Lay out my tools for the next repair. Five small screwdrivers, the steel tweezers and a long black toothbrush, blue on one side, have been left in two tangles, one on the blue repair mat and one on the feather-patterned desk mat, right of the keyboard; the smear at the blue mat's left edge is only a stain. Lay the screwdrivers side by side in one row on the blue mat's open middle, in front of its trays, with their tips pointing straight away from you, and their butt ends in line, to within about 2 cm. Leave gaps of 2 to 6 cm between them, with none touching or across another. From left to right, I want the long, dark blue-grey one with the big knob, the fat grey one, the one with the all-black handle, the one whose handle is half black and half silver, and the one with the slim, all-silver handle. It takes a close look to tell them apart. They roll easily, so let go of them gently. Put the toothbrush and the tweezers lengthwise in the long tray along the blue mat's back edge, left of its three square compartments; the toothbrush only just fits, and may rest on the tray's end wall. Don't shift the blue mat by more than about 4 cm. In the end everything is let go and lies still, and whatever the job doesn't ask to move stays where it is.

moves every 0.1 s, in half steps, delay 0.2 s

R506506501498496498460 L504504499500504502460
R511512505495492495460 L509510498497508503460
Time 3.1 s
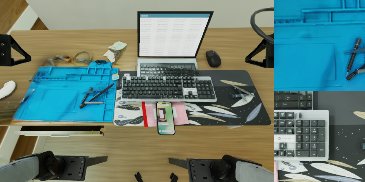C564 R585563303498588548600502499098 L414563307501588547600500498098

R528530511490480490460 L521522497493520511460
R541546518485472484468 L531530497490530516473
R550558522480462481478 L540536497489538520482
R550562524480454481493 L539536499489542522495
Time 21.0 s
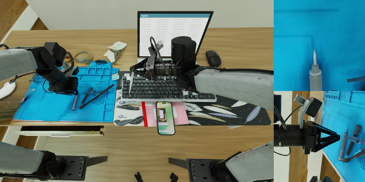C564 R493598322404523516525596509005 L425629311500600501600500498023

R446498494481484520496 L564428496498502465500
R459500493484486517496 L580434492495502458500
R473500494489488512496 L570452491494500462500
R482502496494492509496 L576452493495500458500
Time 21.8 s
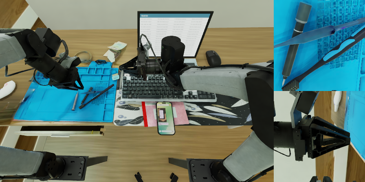C564 R484595321401512506512599499005 L440614310528596498596472497023

R490516498 L573446502499500459500
R493516496 L578440501498498454500
R495508497 L584436501499498452500
L571442502500498457500
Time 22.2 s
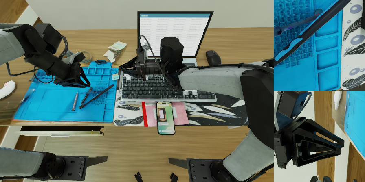C564 R483596321401511504511599498005 L449608310544590498590456497023

L577436503500500455500
L574436507500500455500
L572438506502500457500
L568440509503500460500
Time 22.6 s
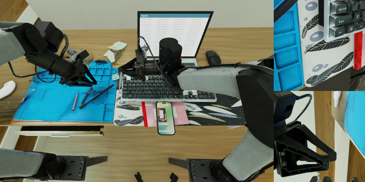C564 R482597321401511503511599498005 L458603309559581496581441499023

L559444511504498464500
L551450512504498466500
L545456510503500470500
L539462507502500474500
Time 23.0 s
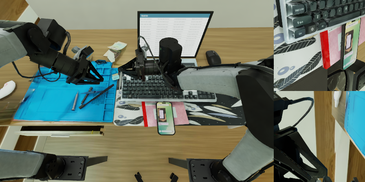C564 R482596321401511503511599498005 L466598309569572496572431499023

L534468506501502478500
L532470505501502478500
L530472505501502480500
L530472503501500480500
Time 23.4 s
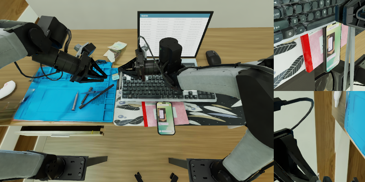C564 R482596321401511503511599498005 L470594309576565497565424499023

L526474502500502482500
L520478501502502484500
L516482502501502488500
L514486503501502488500
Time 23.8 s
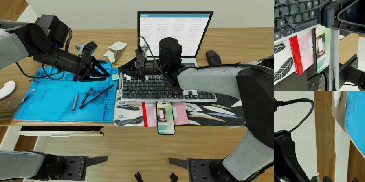C564 R482596321401511503511599498004 L473592310579562497562421499023

L514486501500502490500
L514486501500502490500
L510490500500502492500
L506492501
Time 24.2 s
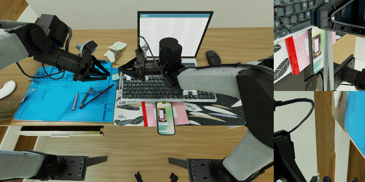C564 R482596321401511503511599498004 L474591310580560497560420499023

L503496503
hold
hold
hold
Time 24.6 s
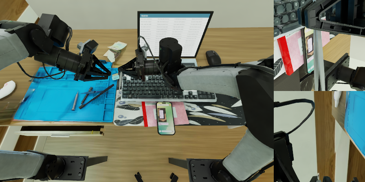C564 R482596321401511503511599498004 L475590310582557497557418499023

hold
L512510503502500500520
L522518503502500500520
L533526501500500502511
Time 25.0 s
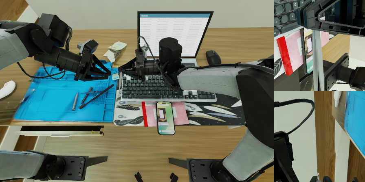C564 R482596321401511503511599498004 L475590310582557497557418499028

L531532501
L526530504
L519530506499494504500
L510528509499494504500
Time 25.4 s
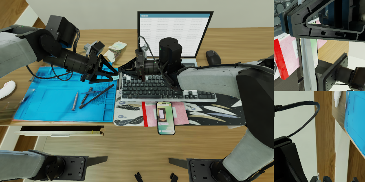C564 R482596321401511503511599498004 L480591309583556496556417497043

L506526508501494506500
L506524508501496506500
L509528506501496506500
L509530504501496506500
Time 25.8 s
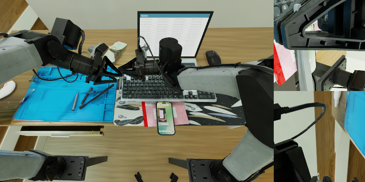C564 R482596321401511503511599498004 L483593309584555496555416498043

L507532506500496508500
L503526507500496508500
L498522508501496506500
L494522507501496506500
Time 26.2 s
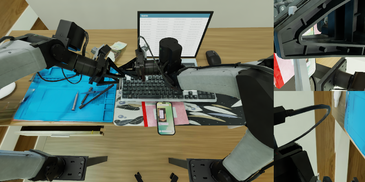C564 R482597321401511503511599498004 L485594309584555496555416498043

L495522505500496508500
L493522505498496508500
L493522505498496508500
L495520503499498506500
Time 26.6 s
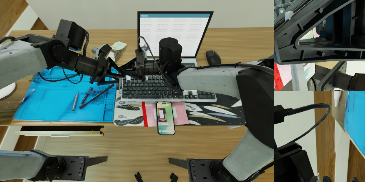C564 R482597321401511503511599498004 L486595309584555497555416498043

L496516501
L498510502
L500504502
hold
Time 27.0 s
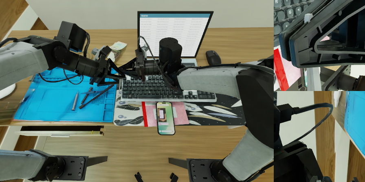C564 R482597321401511503511599498004 L485597310582557498557418499043

hold
hold
hold
L500498500500500500460
L500498500500500500460
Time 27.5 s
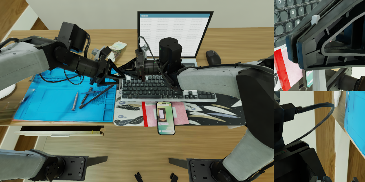C564 R482597321401511503511599498004 L485597310582557498557418499043

L500498500500500500478
L496502501500498502492
L496502501502498502492
L498502502502500502492
